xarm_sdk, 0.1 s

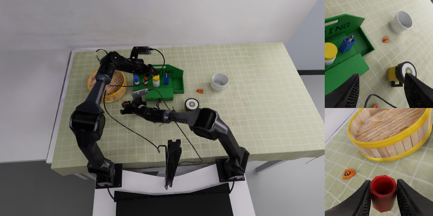R 328 212 100, 58 64 -50, 53 -77 -36, 28. L 397 68 270, 28 -69 -67, -55 -68 48, 49. Camera -196 48 991, 48 -2 -88, -5 -100 0
right.set_servo_cartesian([328.2, 211.5, 99.6, -144.1, -51.9, 5.0])
right.set_gripper_position(240)
left.set_servo_cartesian([396.9, 67.7, 270.2, 144.3, -34.8, -16.7])
left.set_gripper_position(428)

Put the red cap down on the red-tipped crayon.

right.set_servo_cartesian([336.6, 132.1, 111.3, -133.9, -33.9, -14.0])
right.set_gripper_position(0)
left.set_servo_cartesian([367.4, 67.0, 306.0, 133.0, -33.1, -9.3])
left.set_gripper_position(431)
